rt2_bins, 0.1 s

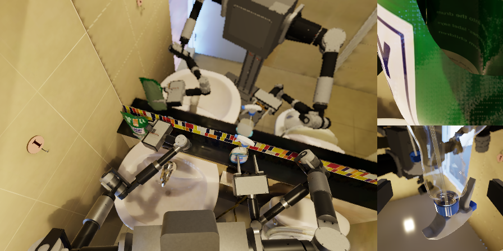R 393 -276 160, 98 4 21, -4 100 1, 69. L 602 243 111, 50 83 -26, 85 -52 0, 81. Camera 29 -2 1153, 49 -1 -87, -4 -100 -1

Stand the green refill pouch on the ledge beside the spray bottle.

0 128 128 128 128 128 128 45 128 128 128 128 128 128 18
